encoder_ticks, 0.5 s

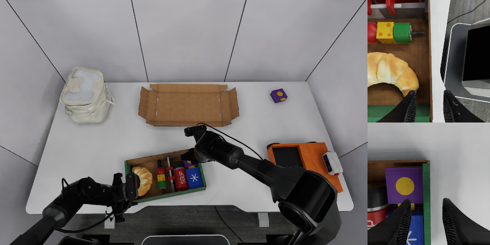R joints 47 109 -74 -11 51 42, 294 -44 91, 22 3 -98, 18 -98 0, 31. L joints -12 67 -22 -36 43 94, 150 182 85, 8 -43 -90, -98 -18 -1, 27. Camera 10 19 856, 49 -1 -87, -1 -100 0
2581,3289,1208,1927,2633,2522,31,1914,2811,1799,1639,2535,3119,27

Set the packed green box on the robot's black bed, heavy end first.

2573,3317,1233,1923,2569,2527,28,1868,2892,1822,1565,2442,3179,28
